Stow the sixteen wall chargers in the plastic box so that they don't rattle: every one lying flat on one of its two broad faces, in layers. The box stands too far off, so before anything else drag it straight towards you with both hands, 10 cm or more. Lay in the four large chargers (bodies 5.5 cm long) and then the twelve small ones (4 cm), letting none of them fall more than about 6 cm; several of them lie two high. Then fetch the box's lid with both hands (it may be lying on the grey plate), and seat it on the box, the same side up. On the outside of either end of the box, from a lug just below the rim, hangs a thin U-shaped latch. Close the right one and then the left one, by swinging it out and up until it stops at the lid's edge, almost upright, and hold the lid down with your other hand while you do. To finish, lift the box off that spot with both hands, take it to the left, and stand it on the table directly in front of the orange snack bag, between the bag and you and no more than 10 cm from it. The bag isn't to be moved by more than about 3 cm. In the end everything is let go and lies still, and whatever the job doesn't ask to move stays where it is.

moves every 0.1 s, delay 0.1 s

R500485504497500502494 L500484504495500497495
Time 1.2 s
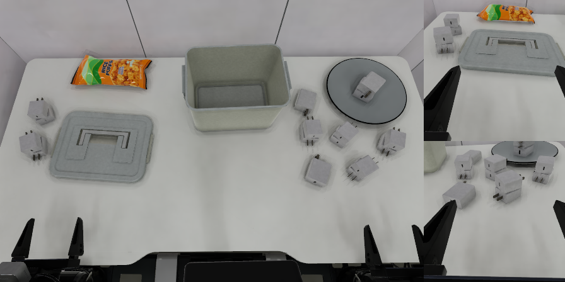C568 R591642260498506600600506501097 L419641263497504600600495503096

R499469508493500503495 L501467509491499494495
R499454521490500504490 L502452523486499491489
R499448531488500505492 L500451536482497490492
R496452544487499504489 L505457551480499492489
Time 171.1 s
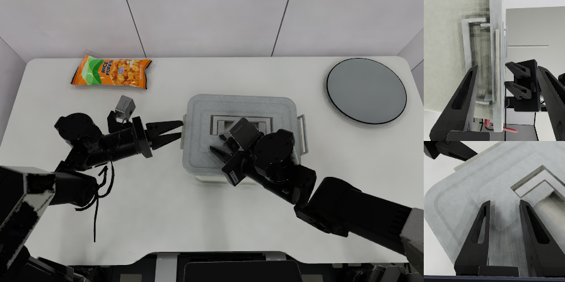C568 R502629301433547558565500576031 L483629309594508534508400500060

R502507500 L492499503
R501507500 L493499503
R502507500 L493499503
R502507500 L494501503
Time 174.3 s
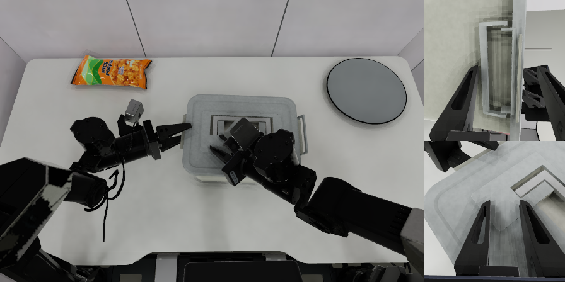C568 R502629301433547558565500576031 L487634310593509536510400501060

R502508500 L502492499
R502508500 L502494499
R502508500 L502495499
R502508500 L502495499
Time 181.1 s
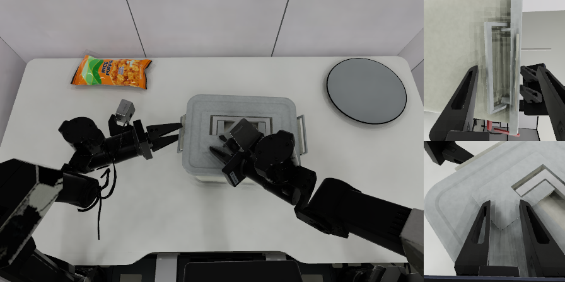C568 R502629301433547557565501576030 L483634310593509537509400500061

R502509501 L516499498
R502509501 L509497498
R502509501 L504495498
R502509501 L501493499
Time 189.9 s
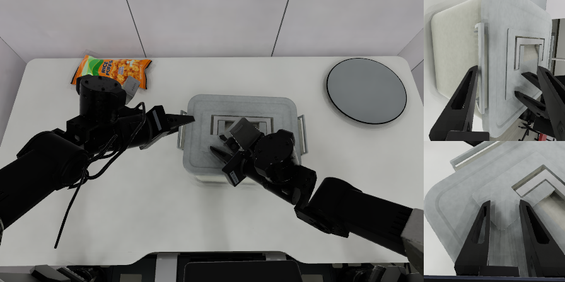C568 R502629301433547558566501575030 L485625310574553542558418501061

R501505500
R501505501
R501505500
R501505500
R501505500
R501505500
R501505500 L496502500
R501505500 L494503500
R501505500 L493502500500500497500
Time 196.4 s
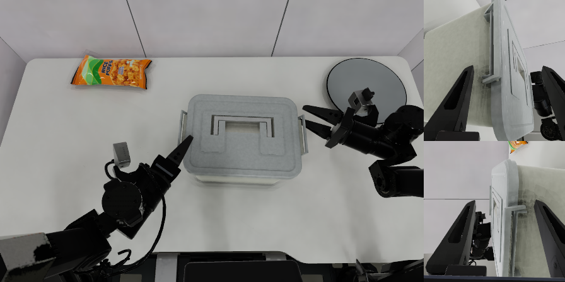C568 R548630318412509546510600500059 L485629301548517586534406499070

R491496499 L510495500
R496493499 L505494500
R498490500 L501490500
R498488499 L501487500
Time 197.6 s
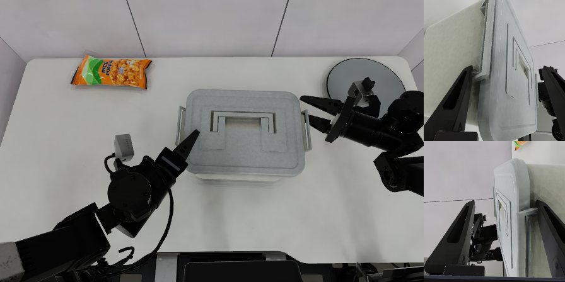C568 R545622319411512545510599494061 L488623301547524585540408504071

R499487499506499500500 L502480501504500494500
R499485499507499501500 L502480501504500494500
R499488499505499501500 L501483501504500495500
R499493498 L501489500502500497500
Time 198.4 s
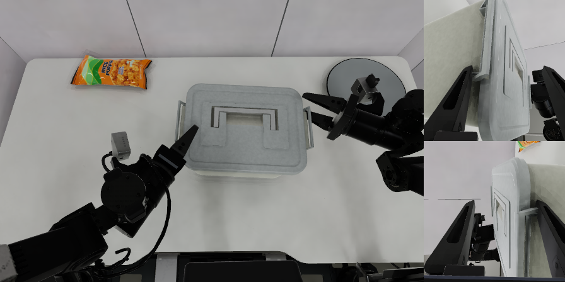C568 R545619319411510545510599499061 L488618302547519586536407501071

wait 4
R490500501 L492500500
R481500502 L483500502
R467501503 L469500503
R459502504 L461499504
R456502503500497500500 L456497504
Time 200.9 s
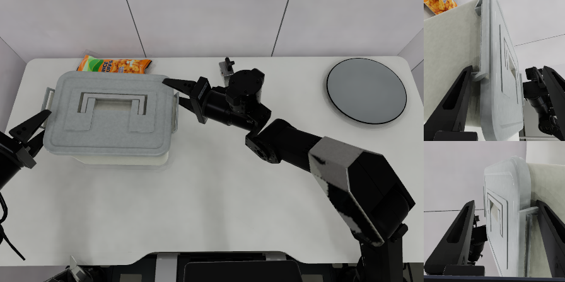C568 R473621328410512541512599498061 L418615308545516588535406499071

R467507505 L466521504496498498500
R479511505 L476525502495499496500
R489511504 L485525500496499496500
R497504504 L493521499497500497500
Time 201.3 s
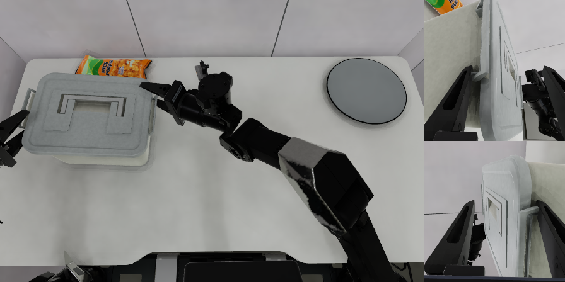C568 R462627328409513540513599497061 L406619309544516588536407500071

R502499506503501502500 L496518499497500497500
R504497508502502502500 L497516500497500497500
R505500510502502502500 L498515501497500497500
R505504511 L498516502496500497500
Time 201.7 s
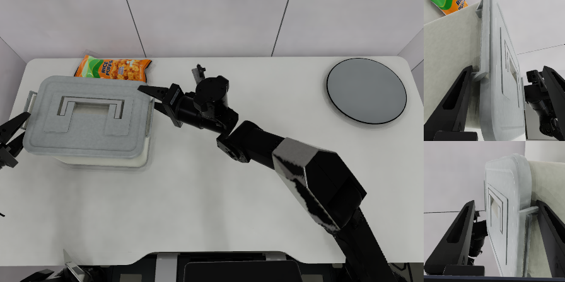C568 R461628328408511539512599498061 L404623311544516588536407499071

R506505513 L498516502496499497500
R506509511500503499500 L499517500496499497500
R506513510500503499500 L500518498497500497500
R506513510500503499500 L501516497496500497500
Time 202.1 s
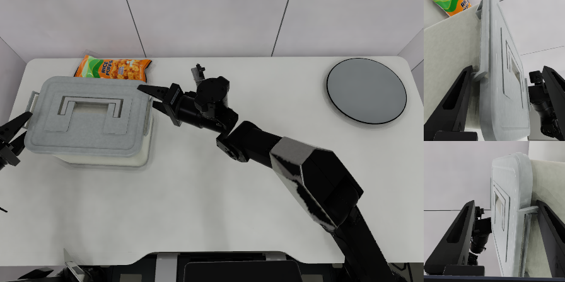C568 R460628329408508538509600501061 L403626312544516588536407499071

R507513510499504498500 L501512496496499497500
R507513509498504497500 L502509496496499497500
R507513509498503497500 L502508496497500497500
R507513509498503497500 L502508496497500497500
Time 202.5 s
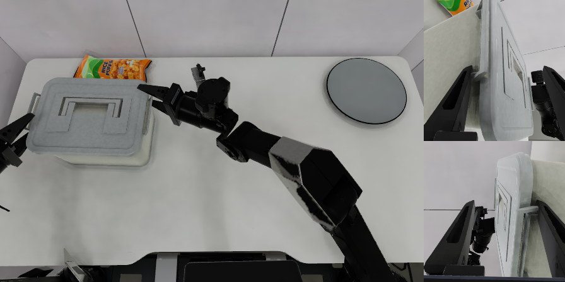C568 R460628329408507538508600502061 L403627312544516588536407499071

R507513509498504497500 L502508496496500497500
R505513507498503497500 L501507497497500497500
R504511506498502498500 L500506498497499498500
R503510504 L500506498
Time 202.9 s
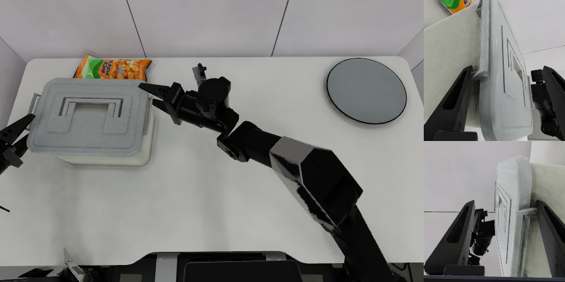C568 R461628330408507540508600502061 L404628312544516588535406499071

R501510501 L500505498
R500508500 L500504499
R500505500 L500503499
R499503500
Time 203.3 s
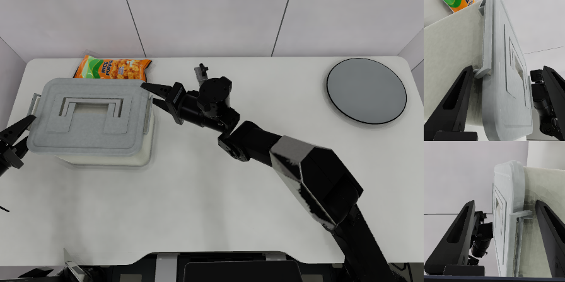C568 R462629331409508540509600501061 L404628311544517588534406501071

hold
R506501500 L496501500
R512500500 L492500500
R523497493 L488497493502498508500
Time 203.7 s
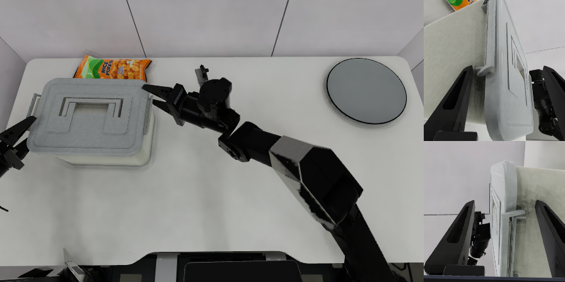C568 R463631331409509540510600500061 L404629311545518588534406502071

R530492486501500499500 L484494486503495516500
R532488480501501495500 L487488480503495519500
R530485478502503492500 L490482478504495521500
R528484475501504490500 L495479474503496521500
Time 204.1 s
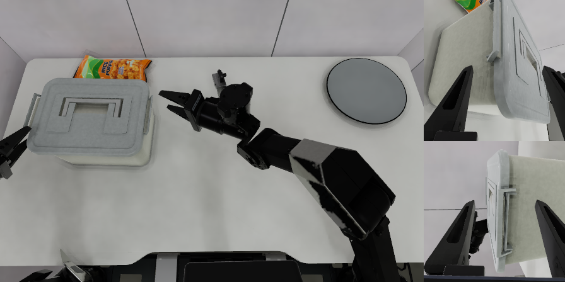C568 R473630326410513542515599500061 L400629305538525589551414502071

R527485474501504488500 L498478471503497521500
R526485473501503488500 L500475470503497521500
R526484473501503489500 L502475469502497522500
R515489483501501493500 L500482481501498514500
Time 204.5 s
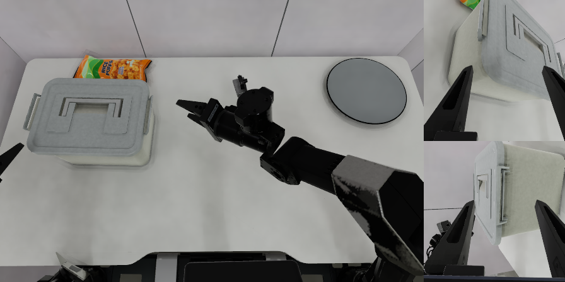C568 R485626318417528548531595500061 L401623293530533590573431501071

R504494492 L498489493501498505500
L496497500
L496499500
L497499500
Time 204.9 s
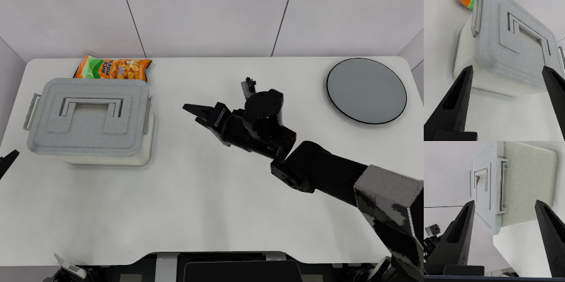C568 R488623315418530548535594501061 L402619290526534590578437501071

L497499501
L498499501
hold
hold
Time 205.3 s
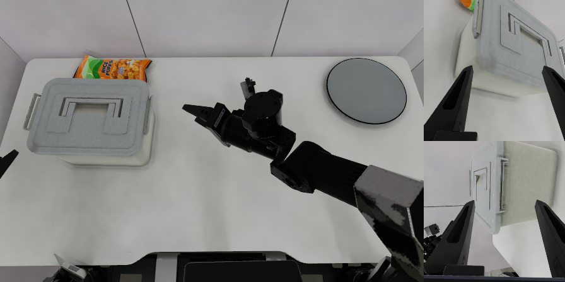C568 R488623314418531548535594501061 L402619290525534590578438501071

hold
hold
hold
hold
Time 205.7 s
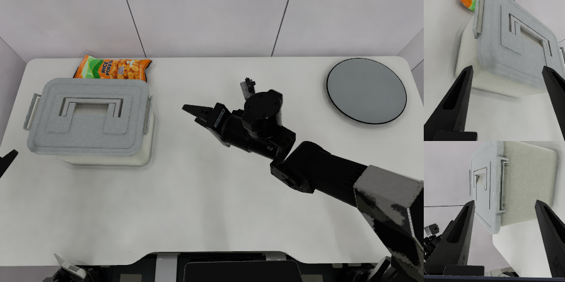C568 R488623314418531548535594501061 L401619290525534590578438502071

hold
hold
hold
hold
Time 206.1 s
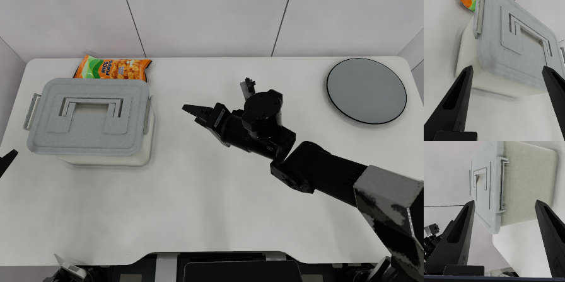C568 R488623314418531548535594501061 L401619290525534591578438502071

hold
hold
hold
hold
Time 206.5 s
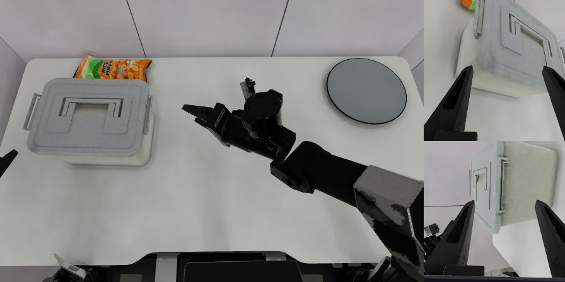C568 R488623314418531548535594501061 L401619290525534591578438502071

done
